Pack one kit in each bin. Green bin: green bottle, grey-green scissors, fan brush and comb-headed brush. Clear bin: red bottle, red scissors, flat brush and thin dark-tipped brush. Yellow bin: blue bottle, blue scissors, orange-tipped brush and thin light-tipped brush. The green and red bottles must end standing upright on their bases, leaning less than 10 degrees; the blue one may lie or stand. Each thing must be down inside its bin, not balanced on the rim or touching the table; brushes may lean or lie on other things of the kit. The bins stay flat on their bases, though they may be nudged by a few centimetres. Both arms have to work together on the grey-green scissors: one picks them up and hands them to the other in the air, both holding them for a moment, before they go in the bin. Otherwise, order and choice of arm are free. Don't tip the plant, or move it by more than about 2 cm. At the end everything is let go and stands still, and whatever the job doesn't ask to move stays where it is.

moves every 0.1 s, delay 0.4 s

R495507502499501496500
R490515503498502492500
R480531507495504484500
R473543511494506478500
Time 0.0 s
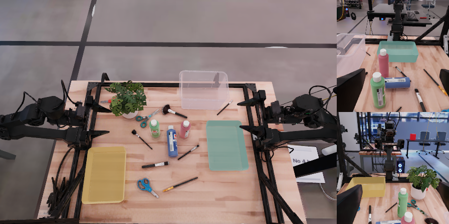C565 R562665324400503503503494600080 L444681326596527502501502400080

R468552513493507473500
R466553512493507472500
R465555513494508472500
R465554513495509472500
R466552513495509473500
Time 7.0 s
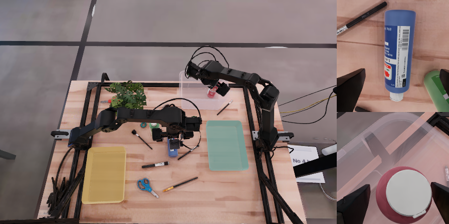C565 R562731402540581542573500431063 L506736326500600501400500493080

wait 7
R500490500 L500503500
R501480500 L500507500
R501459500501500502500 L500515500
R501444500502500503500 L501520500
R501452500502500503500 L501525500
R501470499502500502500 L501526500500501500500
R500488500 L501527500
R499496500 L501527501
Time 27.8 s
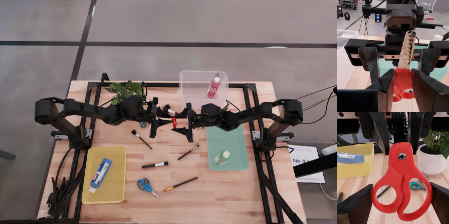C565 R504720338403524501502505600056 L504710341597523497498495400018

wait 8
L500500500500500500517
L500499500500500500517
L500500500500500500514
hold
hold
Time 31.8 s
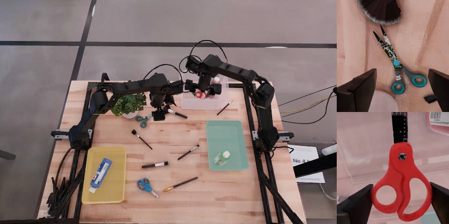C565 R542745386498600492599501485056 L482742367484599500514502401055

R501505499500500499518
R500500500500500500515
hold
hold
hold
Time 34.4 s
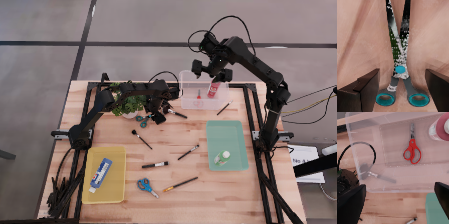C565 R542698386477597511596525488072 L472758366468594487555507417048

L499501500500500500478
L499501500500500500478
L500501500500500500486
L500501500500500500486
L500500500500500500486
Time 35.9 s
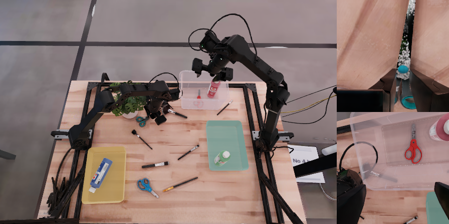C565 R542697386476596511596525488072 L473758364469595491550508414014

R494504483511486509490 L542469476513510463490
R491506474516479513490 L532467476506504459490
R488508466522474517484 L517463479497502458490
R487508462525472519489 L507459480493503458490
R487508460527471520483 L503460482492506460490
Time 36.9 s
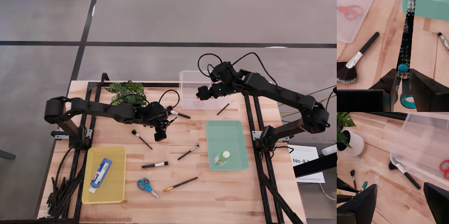C565 R535703363431568526568547557043 L500727342574566513519499402014

R486506465524482520500 L519493492500502475490
R486505469522485519500 L520494493500502476490
R481505473518488517500 L516496495499501482490
R478506475516490516500 L512498497499500487490
R468503485510493510500 L506498500499499493490
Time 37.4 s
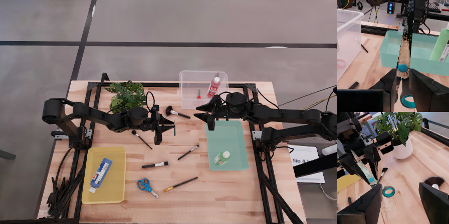C565 R528707344405528515522527594038 L508720338597522507509492401014

R459501494504496504500 L502499500
R465501501
R477500500
R489500501500500500462
R496500500500499500462
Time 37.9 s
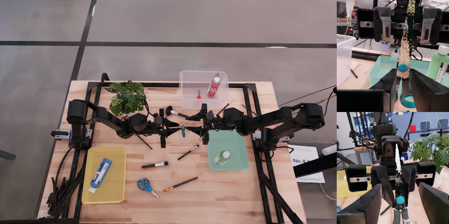C565 R514710334400505503503509600038 L513720336600503506506490401014

R500501501500500500475
R500500500500500500491
R500500499500500500492
R500500500500500500492
hold
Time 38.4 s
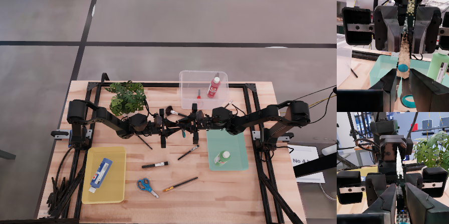C565 R508710334400505502502509600009 L513720336600503506507490401014

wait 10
L500500500500500500520
L500500500500500500520
L500500500500500500516
hold
hold
hold
hold
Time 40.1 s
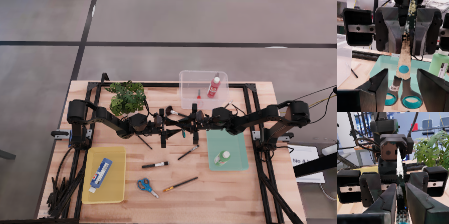C565 R509710334400505502503509600009 L513720336600503506507490401032

R511500500 L489500500
R522499499 L478501499
R546498499500502500492 L466506487502503509500
R564497499500504500492 L461509475503506517500
R562500500498505496492 L468513466504509522500
R552501501495505493492 L478514463504510524500
R538503501490505489492 L484512462506511525505
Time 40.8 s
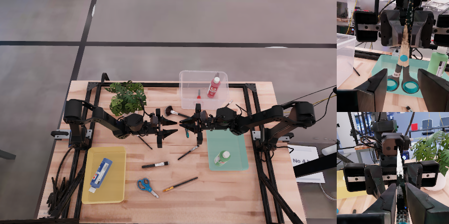C565 R518709334400505503503509600009 L506718335600504506506490401032

R530504501487506486492 L484514461507513526505
R526505502485508481492 L485515457509515528506
R525507502483510478492 L484516454510516530500
R525509502481513472492 L483516451512518531500
R526509503480516468492 L483518450514519532500
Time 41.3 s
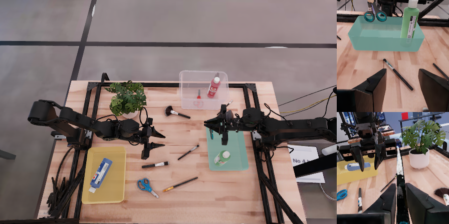C565 R542709334403520510514519597009 L494725316588546490490498401037

R527513503483520465492 L482518448516521533500
R527518503486522464492 L482517447517521534500
R527534503492522463492 L482517450517521532500
R527547503496522464492 L483515452517520530500
R520563503500516473492 L487511466512515521500
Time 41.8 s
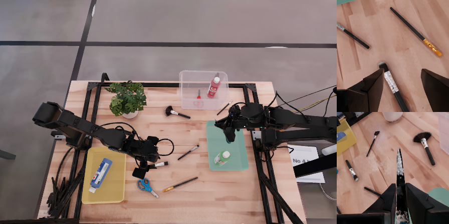C565 R555713335429568518550531581009 L486733291545588483458505410040

R512570502502510484492 L491507479508509513500
R505568501501504493492 L498504492504504505500
R501559500 L499501498
R499542501
R500528500
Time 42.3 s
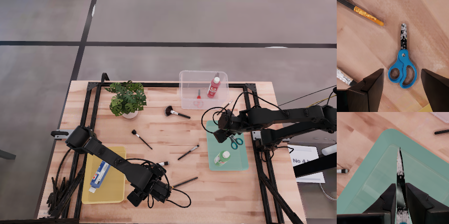C565 R565739337480594529581500558009 L481739271501600499432500427040

R499512500500500500519
R499504500500499500519
R499499500500500500515
hold
hold
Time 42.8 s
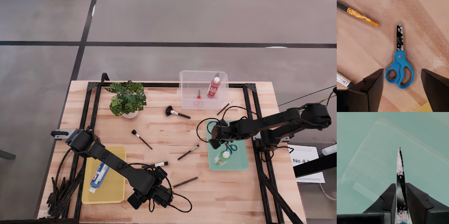C565 R566758337481594529582499557011 L480739271500600501431500427040

hold
hold
hold
hold
hold
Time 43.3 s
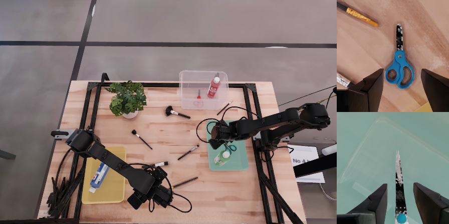C565 R566757337482594529582499557026 L480739271499600501431500427040

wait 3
R500487500 L500507500
R500473500 L500513499
R501450500 L500527500
R501433500 L500537500
R501443500 L500537500
R502463500 L500530499
R501484500 L500521500499501500500
R500495500 L500515500
L500508501500500500460
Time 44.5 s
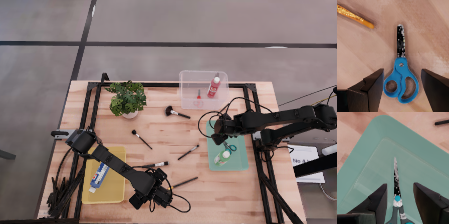C565 R566734337482594529582498557026 L480753271499600501431500428040

L500503500500500500460
L500501500500500501474
L500500500500500501482
L500500500500500500482
L500500500500500500482
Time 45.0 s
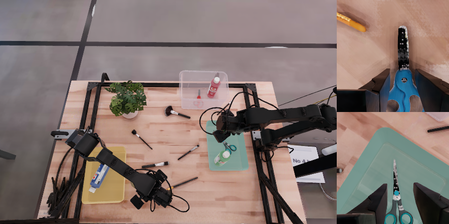C565 R566730337482594529582498557026 L480759271500600500430500428019

hold
hold
hold
hold
R498491499 L499489500
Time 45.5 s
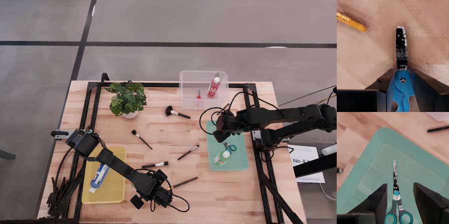C565 R566730337482594529582498557026 L480759271499600500430500428019

R496482499500499500500 L499477500
R471484492502495502500 L494455500500502499490
R448492485503491503500 L488439502500505499490
R435502481504491504500 L466444503501515498490
R434508482504493504500 L447458504501523496490
R435512482504494504500 L433483503501531495490
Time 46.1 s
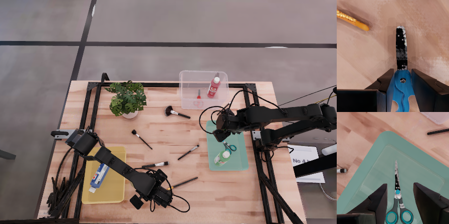C565 R562725336481594529581498559026 L479750271499600500430500428019

R435513482503495504500 L430498504501535495490
R435514482503496504500 L435523504501534496490
R435515482503496504500 L442538503501532496490
R436515482503497504500 L464550502501521498490
R436515482503498504500 L483553500500511499490
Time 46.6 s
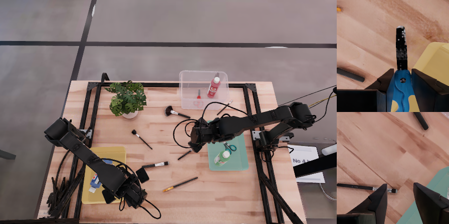C565 R529730326471590532573499569026 L454733271505600500407505463019

R437514483503498504500 L496540500500503499490
R438513483503498504500 L498527500
R456510488503499503500 L500512500500500500516
R474506492 L500505501500500501516
R489502497 L501500500500500500514
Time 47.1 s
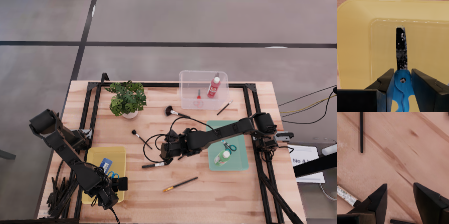C565 R497738317463586535569500573026 L438754271509600498401509495019

R496500499
hold
hold
hold
R497506503 L500489500
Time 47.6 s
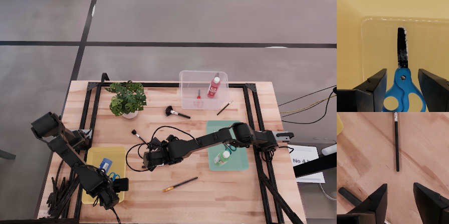C565 R484741313460584536568500574026 L437757272508600498400508495034

R495512506 L499480501
R489524511 L499459500
R485533515 L499444501
R485532515 L500452500
R487527512 L500469501
R491517507 L501487500
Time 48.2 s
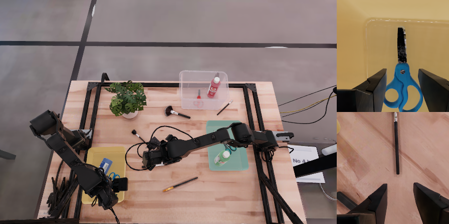C565 R482746315460584537568500573026 L437749271509600498401509495034

R494512505 L500496501
R497505502500500501473
R499502500500500501473
R500501499500500500485
hold
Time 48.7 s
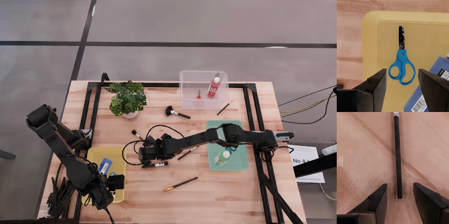C565 R477758321461584537568500573026 L437735272508600498400508495034

hold
hold
hold
hold
hold
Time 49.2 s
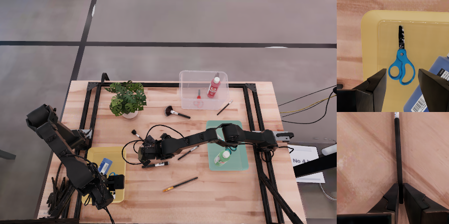C565 R476758321460584537568500573004 L437735272508600498400508495034

hold
R501490500 L502490503500496500500
R501479500 L504480505499493500500
R512461501502490494496 L512479516496476500500
R523448502505480488496 L518484526495462501500
R534451504506470482496 L522489531494455502500
R540460504506465479496 L521491530494456502500
R544467505505462478496 L521493530494456501500
R545470504503462479496 L521494530494456501500
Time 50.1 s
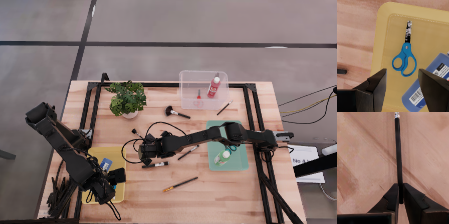C565 R481746321464587534557492582004 L441728279509600498407508465034

R545472504501461481496 L521495531494456501500
R545472504500460482496 L521495531494456501500
R546473504498459483496 L521496530494456501500
R548473504496459484496 L521497531493456501500
R549473504493459488496 L522497532493455501500
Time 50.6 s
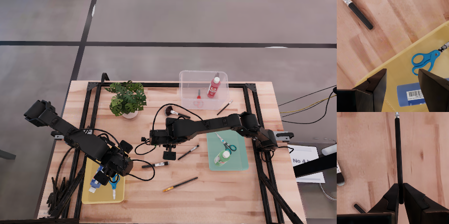C565 R502729322480596519491479597004 L451725295510599495458500409034

R550473503492459491496 L522497532493455501500
R550473503491458499496 L523497532493456501500
R551474503491458505496 L522497532492456501500
R551476504492458511496 L523497533492456500500
R551477505494459514496 L524498535492456500500
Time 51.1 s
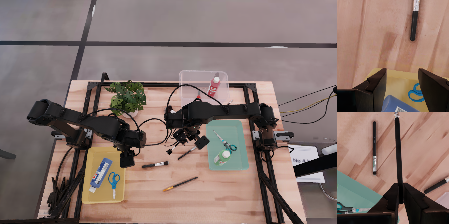C565 R527715324498600500426498567004 L460723311513599494534490407034

R551482504496461517496 L525499535491456500500
R551486504498463519496 L524499535491456500500
R543513503495473507496 L525498536490457500500
R534536503492481495496 L526499536490457500500
R519557501488491478496 L526500538490456500500
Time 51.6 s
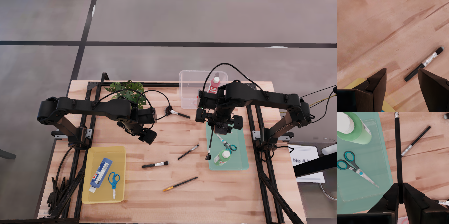C565 R553703326487597481401487503004 L470723327517598493589481459034

R508564500486497468496 L526502537490456500500
R501570499492500478496 L527504539489457499500
R499570500498500494496 L527505540488457499500
R497564502 L528508540488457499500
R498556502 L529511541488457499500
